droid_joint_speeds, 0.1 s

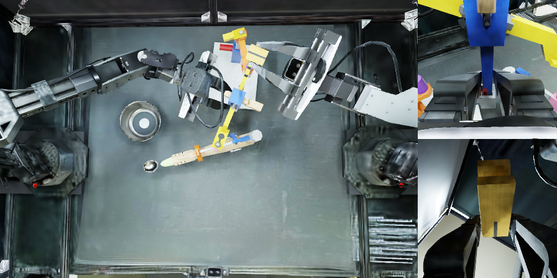R joints -31 -22 43 160 39 -5, 170 -77 406, 28 92 27, -83 38 -41, 24. L joints 32 11 15 -84 46 113, 136 -47 206, -32 -87 -39, -92 38 -10, 11. Camera 1 -7 855, 8 2 -100, 0 -100 -2

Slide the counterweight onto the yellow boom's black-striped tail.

[-0.01, 0.02, 0.01, -0.04, -0.04, 0.04, 1.00, 0.00, 0.00, 0.00, 0.00, 0.00, 0.00, 1.00]
